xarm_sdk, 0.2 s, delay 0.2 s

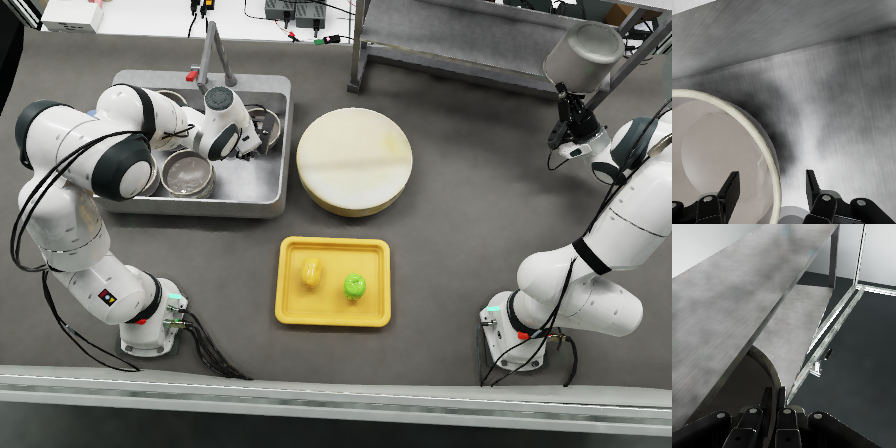R 604 -617 287, 50 66 56, -83 55 10, 9. L 507 289 54, 20 -3 -98, -96 17 -20, 59. Camera -190 7 1220, 35 0 -94, 4 -100 1
right.set_servo_cartesian([604.5, -617.5, 287.5, 9.6, 55.1, 64.6])
right.set_gripper_position(85)
left.set_servo_cartesian([507.0, 289.1, 53.8, -168.4, 0.2, -100.0])
left.set_gripper_position(559)

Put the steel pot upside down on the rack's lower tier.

right.set_servo_cartesian([602.4, -619.2, 275.0, 9.1, 54.4, 63.4])
right.set_gripper_position(0)
left.set_servo_cartesian([507.0, 289.1, 53.7, -168.4, 0.2, -100.0])
left.set_gripper_position(551)
